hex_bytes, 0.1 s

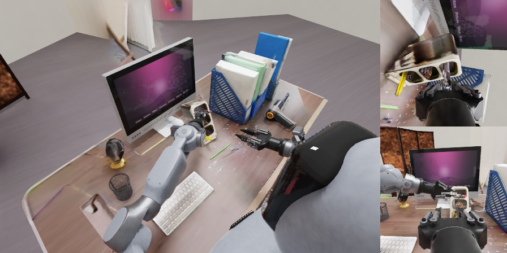R 212 635 599, -73 25 63, 66 3 75, 38. L 67 686 772, 26 38 89, -7 -91 41, 18. Camera 879, 0 71 71, 100 0 0

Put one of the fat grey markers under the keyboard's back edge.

8027FB7FE80380C7F5B7D78080378C800800800FFF
